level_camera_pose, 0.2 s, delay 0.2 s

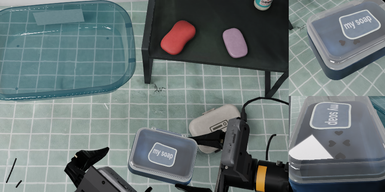R 86 737 161, -89 39 24, 27 1 96, 88. L -37 693 133, 54 60 59, 74 1 -68, 99. Camera 890, 0 93 38, 100 0 0
R522684290411539524527501596088 L491673283554560559574501432099

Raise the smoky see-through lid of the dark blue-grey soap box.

R521684290411539524527501596047 L495677287553559560574502433100
